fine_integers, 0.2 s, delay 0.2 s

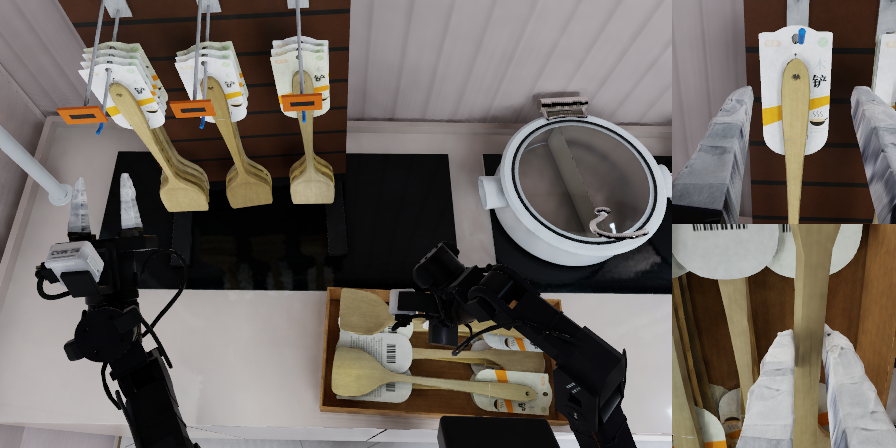R 306 6 126, 7 26 -96, 100 -7 6, 17. L 363 456 499, 91 13 39, 14 -99 1, 49. Camera 72 161 1042, 42 2 -91, 3 -100 0
30616,623,12603,-21747,-20403,-3463,1673,36329,45643,49893,-16673,-1305,-25301,4909

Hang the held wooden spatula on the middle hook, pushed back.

33479,3692,20331,-24514,-16057,-8788,0,37475,41624,49367,-16267,-4426,-27330,4962
